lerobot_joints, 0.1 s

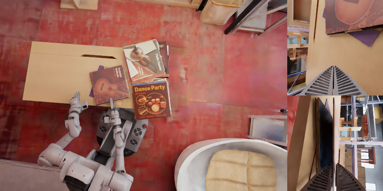R joints -99 0 -25 -96 -106 8 -12, 421 134 43, 81 57 -15, 12 9 99, 8. L joints 109 26 9 -147 99 60 -65, 367 409 116, 62 44 -64, -52 -37 -77, 0. Camera 405 -189 1520, 11 5 -99, 37 -93 0
{"right_j1.pos": -99.4, "right_j2.pos": -0.3, "right_j3.pos": -25.0, "right_j4.pos": -96.5, "right_j5.pos": -105.6, "right_j6.pos": 8.2, "right_j7.pos": -11.9, "right_grip.pos": 7, "left_j1.pos": 109.3, "left_j2.pos": 25.6, "left_j3.pos": 9.0, "left_j4.pos": -146.8, "left_j5.pos": 98.6, "left_j6.pos": 60.1, "left_j7.pos": -65.0, "left_grip.pos": 0}

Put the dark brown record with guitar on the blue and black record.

{"right_j1.pos": -102.0, "right_j2.pos": 0.4, "right_j3.pos": -25.9, "right_j4.pos": -107.9, "right_j5.pos": -106.2, "right_j6.pos": 10.8, "right_j7.pos": 6.1, "right_grip.pos": 32, "left_j1.pos": 109.3, "left_j2.pos": 25.6, "left_j3.pos": 9.0, "left_j4.pos": -146.8, "left_j5.pos": 98.6, "left_j6.pos": 60.1, "left_j7.pos": -65.0, "left_grip.pos": 0}
